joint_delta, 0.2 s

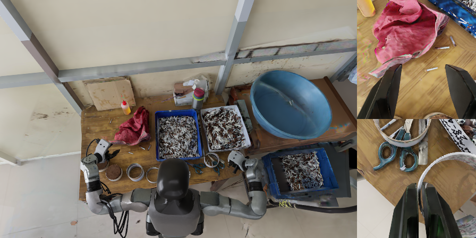R joints 10 -81 -23 -6 27 21 71, 220 -292 79, 28 39 -88, 86 -52 4, 4. L joints 11 73 50 -1 -39 42 -67, 250 325 143, 68 -45 -57, -54 -84 1, 47. Camera -121 1 1166, 48 1 -88, 5 -100 2

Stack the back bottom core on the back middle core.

R496499485502507500510496 L500500500500500500500501
